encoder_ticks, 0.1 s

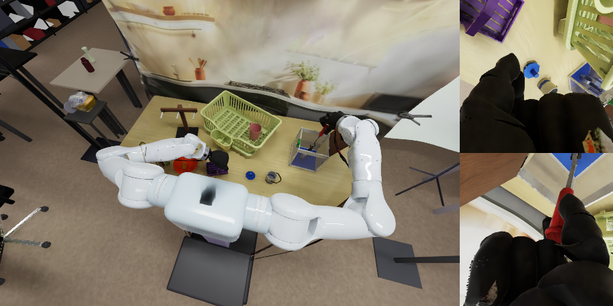R joints -49 -21 59 -86 -32 -22 34, 545 -419 307, 2 32 -95, -100 2 -2, 15, tips 19 -127 204, 12 -160 187, -4 -126 111, 10 -126 101, 20 -115 89. L joints 56 -31 -25 -121 91 -35 5, 303 60 140, -2 2 -100, 14 -99 -2, 0, tips 25 150 187, 22 151 174, -1 135 104, 16 126 89, 28 121 85. Camera -138 -92 1042, 50 12 -86, 24 -97 0
1489,1809,2715,1065,1686,1798,2437,15,19,-127,204,12,-160,187,-4,-126,111,10,-126,101,20,-115,89,2689,1691,1758,670,3084,1645,2108,0,25,150,187,22,151,174,-1,135,104,16,126,89,28,121,85

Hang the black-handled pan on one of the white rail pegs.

1489,1809,2715,1065,1686,1798,2437,0,19,-128,204,12,-160,187,-4,-126,111,10,-126,101,20,-115,89,2679,1675,1760,684,3095,1639,2117,0,25,150,187,22,151,174,-1,135,104,16,126,89,28,121,85
